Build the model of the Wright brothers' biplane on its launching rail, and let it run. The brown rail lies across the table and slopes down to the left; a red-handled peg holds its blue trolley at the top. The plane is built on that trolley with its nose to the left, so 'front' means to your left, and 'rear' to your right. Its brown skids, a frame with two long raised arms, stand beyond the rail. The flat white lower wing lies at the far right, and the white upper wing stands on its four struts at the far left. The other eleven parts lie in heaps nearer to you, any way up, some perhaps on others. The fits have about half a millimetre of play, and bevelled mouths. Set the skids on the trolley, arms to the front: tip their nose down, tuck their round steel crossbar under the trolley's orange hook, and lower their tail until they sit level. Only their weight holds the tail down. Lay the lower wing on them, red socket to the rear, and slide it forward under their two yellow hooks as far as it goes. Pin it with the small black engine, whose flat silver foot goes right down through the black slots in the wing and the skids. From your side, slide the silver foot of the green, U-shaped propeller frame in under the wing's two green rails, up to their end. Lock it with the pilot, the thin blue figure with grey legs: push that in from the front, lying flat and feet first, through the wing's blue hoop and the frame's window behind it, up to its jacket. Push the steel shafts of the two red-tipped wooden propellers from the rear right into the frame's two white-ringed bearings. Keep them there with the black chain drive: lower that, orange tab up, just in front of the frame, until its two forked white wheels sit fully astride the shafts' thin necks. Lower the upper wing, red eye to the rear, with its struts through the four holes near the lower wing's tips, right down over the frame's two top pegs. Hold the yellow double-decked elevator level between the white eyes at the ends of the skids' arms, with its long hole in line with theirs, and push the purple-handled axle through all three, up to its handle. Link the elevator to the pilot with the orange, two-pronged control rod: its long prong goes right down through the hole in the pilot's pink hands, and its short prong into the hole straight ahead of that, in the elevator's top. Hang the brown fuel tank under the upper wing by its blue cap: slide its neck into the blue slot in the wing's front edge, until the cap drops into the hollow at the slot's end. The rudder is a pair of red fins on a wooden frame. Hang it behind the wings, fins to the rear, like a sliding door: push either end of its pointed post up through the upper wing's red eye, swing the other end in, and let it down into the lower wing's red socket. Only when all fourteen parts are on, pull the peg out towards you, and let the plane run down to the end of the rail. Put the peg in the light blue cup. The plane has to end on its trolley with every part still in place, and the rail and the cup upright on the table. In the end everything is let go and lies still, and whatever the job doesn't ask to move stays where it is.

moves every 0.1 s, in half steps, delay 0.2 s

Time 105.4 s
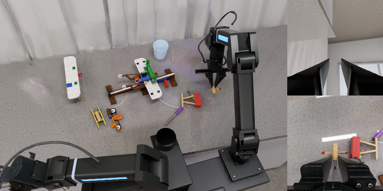C559 R582771416507590457401502489013 L397726302424565503495498400023

R530578499498470501490
R507564506503488501490
R500546506
R500522506
R498508505
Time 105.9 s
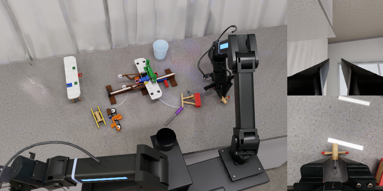C559 R593786412521588457409501458013 L397726302424565503495498400023

R498500505
R500500504
R500500504
R500500504
hold
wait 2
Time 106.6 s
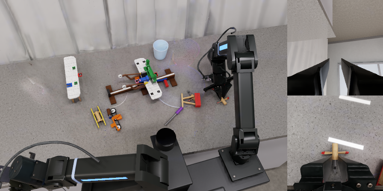C559 R593788413521588458409501458013 L397726302424565503495498400023

hold
R499498503501500502514
R499498503501500502508
R500500500500500500505
R500500500
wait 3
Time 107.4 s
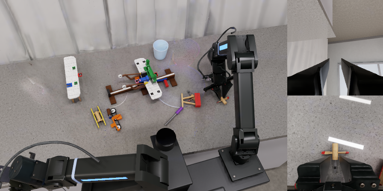C559 R593788413521589459409501458021 L397726302424565503495498400023

R494484507
R491468515
R487448521501506497500
R485436521503514497500
R489442511512542487500
R494454502519568479500
R500472496524582475500
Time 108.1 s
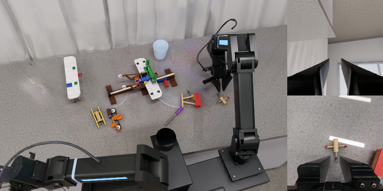C559 R590777419520590461406506466021 L397726302424565503495498400023

R502480495526586474500
R503486497527588476500
R501490497528588478500
R505492496526590479500
R506494498526590479500
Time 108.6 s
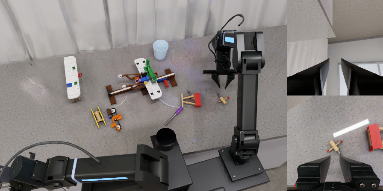C559 R590772417514593467406524525021 L397726302424565503495498400023

R506494498524590479500
R505496496523590482500
R505496496522592485505
R507498495522592485505
R507500495522592485500
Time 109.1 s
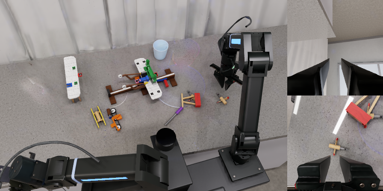C559 R591770415509597476449525582022 L397726302424565503495498400023

R506500493521592487500
R508500493520594490500
R510502492520594492500
R508506493519594492500
R508506493517592495500
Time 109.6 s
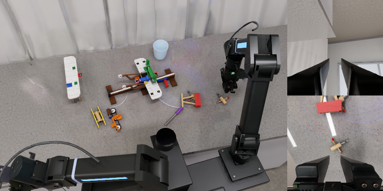C559 R592769413504599486517513598025 L397726302424565503495498400023

R508510493516592498500
R507514491516592498500
R508526493513582499500
R507536495511572500500
R506546498507544501500
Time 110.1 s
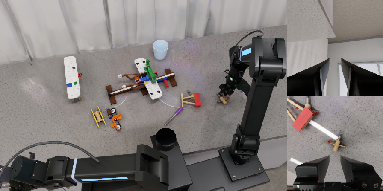C559 R594772410500600497577502564025 L397726302424565503495498400023

R502554499504520500500
R501534502502508499500
R501514502
hold
hold
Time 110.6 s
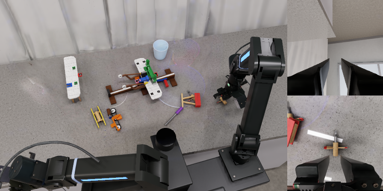C559 R594780409500600501590500543025 L397726302424565503495498400023

hold
hold
hold
hold
hold
R504512498499494498500
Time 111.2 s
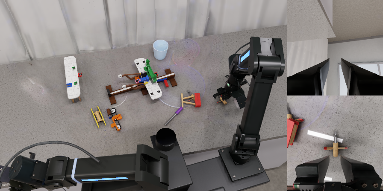C559 R594781409500600501591500542025 L397726302424565503495498400023

R506522500499490498500
R504530500500492500500
R504530500
R503526501
R500524500
R500514500
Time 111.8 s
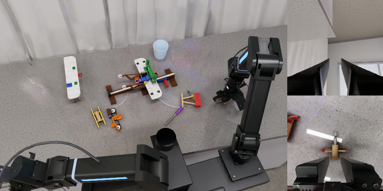C559 R595787409500600501589500545025 L397726302424565503495498400023

R500506500
hold
hold
R499500498500498500475
R499500498500498500475
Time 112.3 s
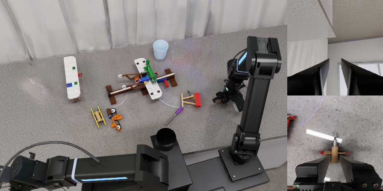C559 R595789410500600501589499545025 L397726302424565503495498400023

R501500497498498501488
R499500498498500501488
R499500498498500501488
R499486498
R499472498
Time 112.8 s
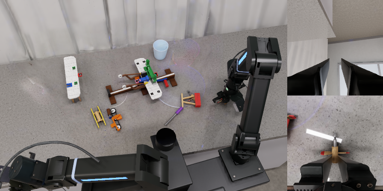C559 R595789410500600501589499546013 L397726302424565503495498400023

R500456500
R500448500
R500464500
R500486500
hold
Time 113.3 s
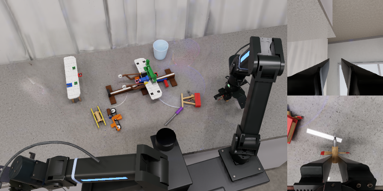C559 R595781409500600501589500546013 L397726302424565503495498400023

hold
hold
R486496508504486500490
R473492518506470500490
R451488538512450497490
R438486556516436498490
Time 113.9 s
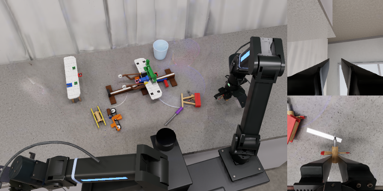C559 R594780410500600501586500550013 L397726302424565503495498400023

R427482575522426495490
R419482587526422494490
R408480592527424493490
R407478594529426492490
R404476593529432492490
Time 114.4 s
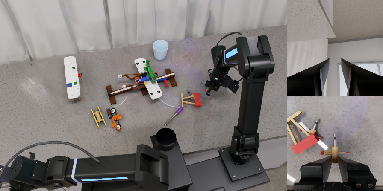C559 R576777425498599515549488587013 L397726302424565503495498400023

R402476592531436492490
R395474586531442492490
R393472583531446492490
R392472575529452492490
R393474566529458492490
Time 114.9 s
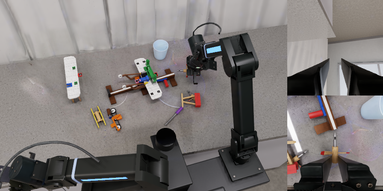C559 R552771445490594534499466594013 L397726302424565503495498400023

R402480547524468495490
R412482532520476496490
R432488513512488497490
R446494500508496499490
R472498501
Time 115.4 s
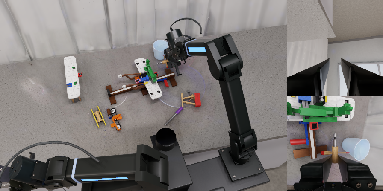C559 R528767455481588544472452583014 L397726302424565503495498400023

R492498506
R503496512
R502498510
R500498511
R500498511
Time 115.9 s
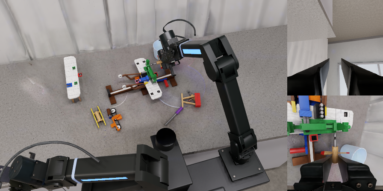C559 R523766454481587545470451582014 L397726302424565503495498400023

R499496509
R500496504
hold
hold
hold
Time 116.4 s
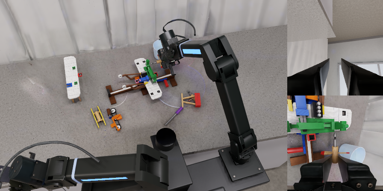C559 R523766455481586547471450581014 L397726302424565503495498400023

hold
R495502498498498501506
R491502495497496503500
R486502493497496503500
R481502491497496503500
R484502493
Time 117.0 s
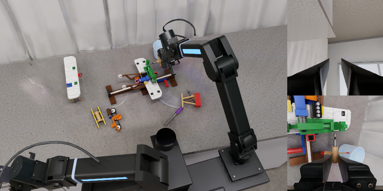C559 R522766455480586546471450581014 L397726302424565503495498400023

R484502492
R485502491
R486502493
R486502493499496503500
R484502493
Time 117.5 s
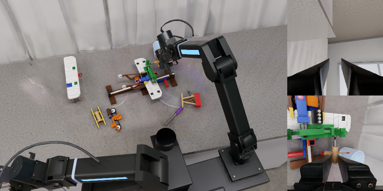C559 R519766454479586546470450581014 L397726302424565503495498400023

R484502493
R482500492
R482502492
R484502493
R482500494
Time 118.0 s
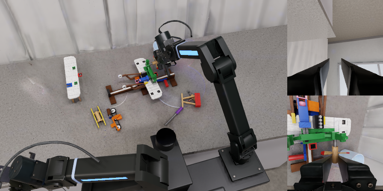C559 R517766453478586546470449581014 L397726302424565503495498400023

R482500492
R482500492
R477500492499496503500
R472502490498494505500
R469502489498494505500
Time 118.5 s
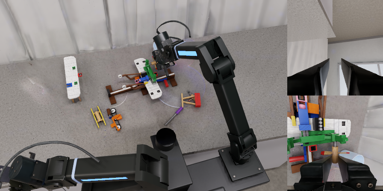C559 R516766452480586546470450581014 L397726302424565503495498400023

R465500488499494507500
R459500484497494508500
R461500484497494508500
R461500484497492510500
R462500485497490510500
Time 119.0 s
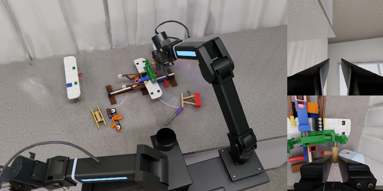C559 R516766453483587547470450581014 L397726302424565503495498400023

R467500488497492510500
R472502490497492510500
R477502492497494508500
R477502492497494508500
R477502492497494508500
R477502492497494508500
R477502492497494508500
R477502492499494507500
R477500492499494507500
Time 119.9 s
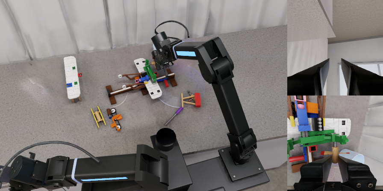C559 R516766453483587547470450581014 L397726302424565503495498400023

R477500492499494507500
R477500492499494507500
R479500491499494507500
R479496496497490510508
R480492499496484512500
R483492501496484510500
R500496504501492502500
R503500501
R504502500499500498500
